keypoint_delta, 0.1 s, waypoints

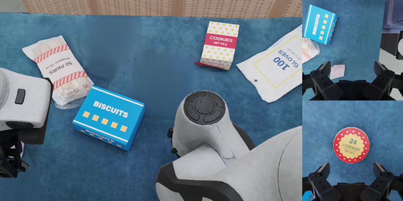R 89 813 219, 0 100 -1, 53 -1 -85, 85. L -221 552 185, 1 100 1, -4 1 -100, 85. Camera 870, 0 90 43, 100 0 0

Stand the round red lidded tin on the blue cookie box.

R504524503503499498497501505
